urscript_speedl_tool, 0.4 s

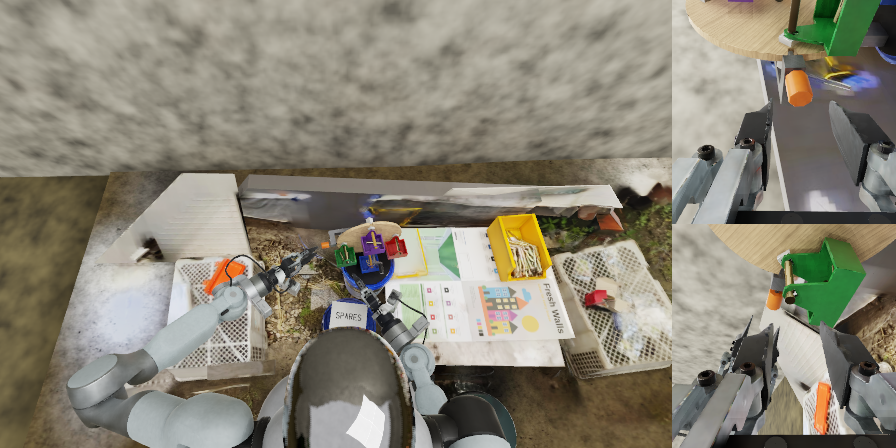R 45 1073 345, -54 10 84, 24 97 4, 29. L -85 1064 428, 79 14 60, -12 99 -8, 35. Camera 1267, -1 90 44, 100 2 0

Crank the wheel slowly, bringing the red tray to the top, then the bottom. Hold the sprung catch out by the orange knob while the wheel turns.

speedl(in_tool([0.067, 0.034, -0.112, -0.02, -0.11, -0.05]), a=5) # right
rq_move(172) # right
speedl(in_tool([0.000, 0.000, 0.000, 0.00, 0.00, 0.00]), a=5) # left
rq_move(155) # left
